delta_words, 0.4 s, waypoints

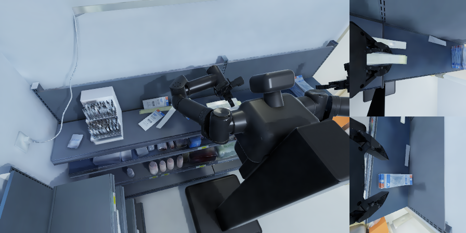R 1005 849 911, -20 72 66, 96 1 29, 103. L 410 965 848, 49 87 11, 24 -1 -97, 36. Camera 1027, 0 80 60, 100 0 0

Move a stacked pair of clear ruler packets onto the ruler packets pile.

R right 0 ccw 1 close 1 L right 2 down 17 ccw 1 tipright 1 close 17
